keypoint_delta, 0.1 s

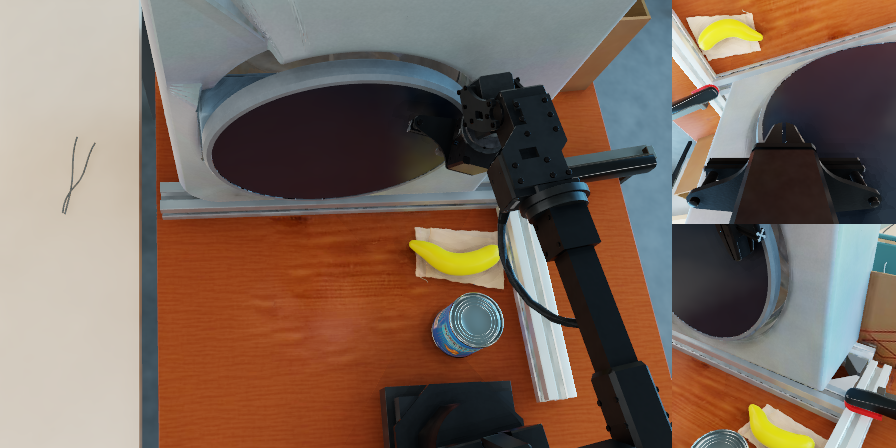R 190 562 298, -3 95 32, -98 -8 16, 3. Camera 817, 13 93 34, 99 -14 0

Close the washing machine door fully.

R494498475530502498467496508
